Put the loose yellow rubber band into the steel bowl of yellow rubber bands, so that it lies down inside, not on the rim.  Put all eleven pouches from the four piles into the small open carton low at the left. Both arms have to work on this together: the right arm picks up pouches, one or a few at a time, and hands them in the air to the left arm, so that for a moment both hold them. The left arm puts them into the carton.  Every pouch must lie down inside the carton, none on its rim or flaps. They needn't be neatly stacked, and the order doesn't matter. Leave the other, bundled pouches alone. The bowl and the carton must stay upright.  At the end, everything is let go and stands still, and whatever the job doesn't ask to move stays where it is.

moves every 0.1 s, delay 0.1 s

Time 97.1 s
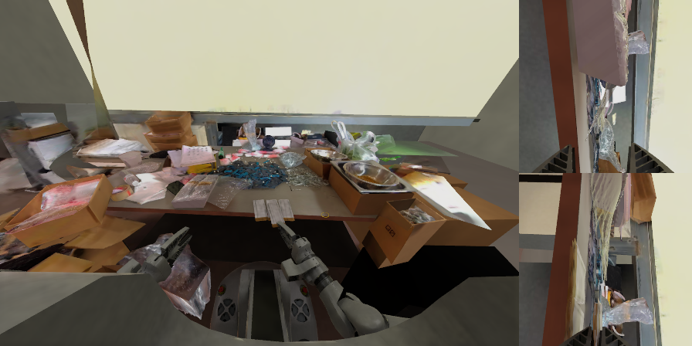C531 R516634360452500588500400500004e613584247 L426633349534499594501400499039e429591205 E500530

R464496486500494500500
R465496487500494501500
R464495489500493501500
R463496490500493501500
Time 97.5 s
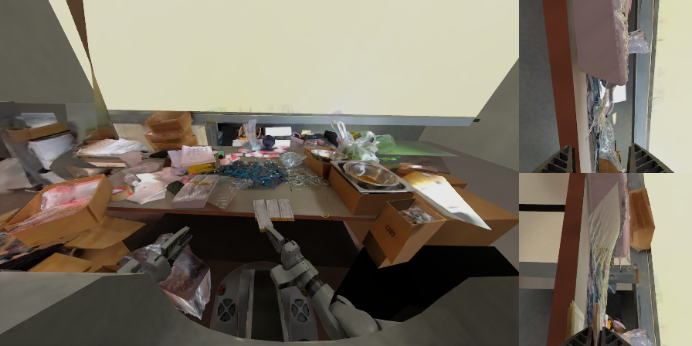C531 R502633354444500583500400500004e610586248 L426633349534499594501400499039e429591205 E500530

R463496491501493501500
R463497494501493500500
R462498497500493500500
R461497498500492501500
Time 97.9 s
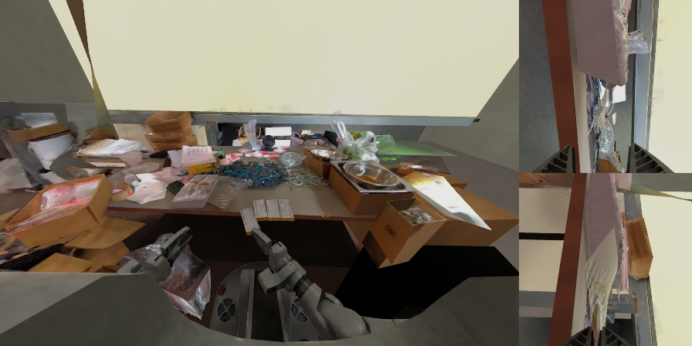C531 R489633352438500578500400500004e607589252 L426633349534499594501400499039e429591205 E500530

R461497500500492501500e488506521
R462497503500493500500e487505523
R462495507501493500500
R461497506501492501500
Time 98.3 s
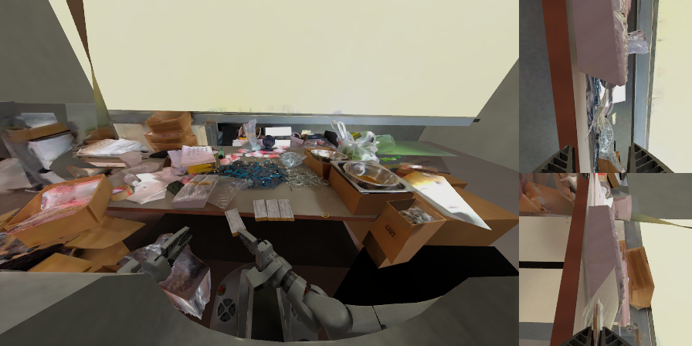C531 R472633352429500570500400500004e601591259 L426633349534499594501400499039e429591205 E500530

R461498504500492501500
R461498504500493500500
R461498504500493500500
R461498504500493500500
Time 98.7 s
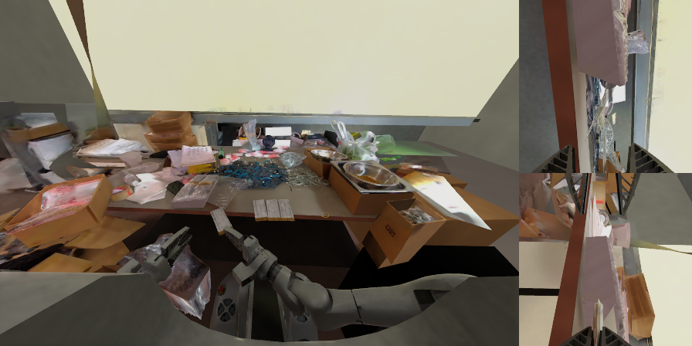C531 R459633353423500564500400499004e594593266 L426633349534499594501400499039e429591205 E500530

R464498504499493501500
R476498503499495501500e487499517
R481499503500496500500e489499516
R481497504501496500500
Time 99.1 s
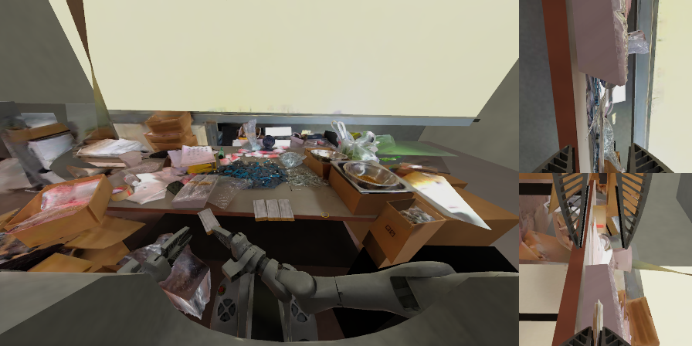C531 R448633354418500558500400500004e588594272 L426633349534499594501400499039e429591205 E500530

R481496504500496501500
R484498502500497501500
R487499502
R489498501500498500500
